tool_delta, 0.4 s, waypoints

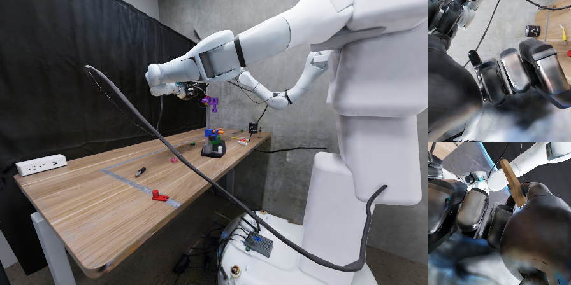R -9 -164 820, -2 35 -94, 99 11 2, 13, tips -19 -150 241, -19 -173 242, -5 -143 145, 21 -138 143, 37 -147 131. L -74 -116 902, 86 -39 34, -2 63 78, 30, tips -43 146 231, -43 187 229, -20 155 132, 0 156 130, 15 166 116. Camera 294, 0 26 97, 100 0 0

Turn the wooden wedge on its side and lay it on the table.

R521484439507468512487m500500500r500500500l500500500 L500500500500500500502t500500500i500500500r500500500
